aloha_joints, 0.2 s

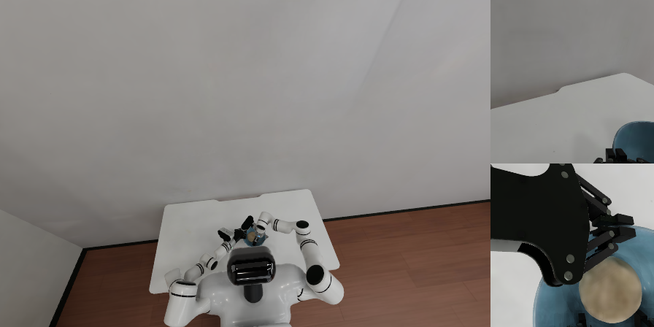R joints 62 107 34 60 -115 63 11, 337 -67 74, 5 7 -100, 77 -64 0, 58. L joints -18 -110 146 61 -46 14 0, 398 7 116, 65 -63 -44, -62 -77 18, 4. Camera -88 13 1349, 65 -4 -76, -10 -99 -3
[-0.319, -1.926, 2.541, 1.070, -0.799, 0.237, -0.004, 0.07, 1.085, 1.862, 0.590, 1.040, -2.012, 1.096, 0.187, 0.99]

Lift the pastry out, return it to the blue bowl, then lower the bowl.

[-0.319, -1.925, 2.543, 1.070, -0.799, 0.242, -0.007, 0.00, 1.098, 1.817, 0.602, 1.117, -2.001, 1.138, 0.220, 1.00]
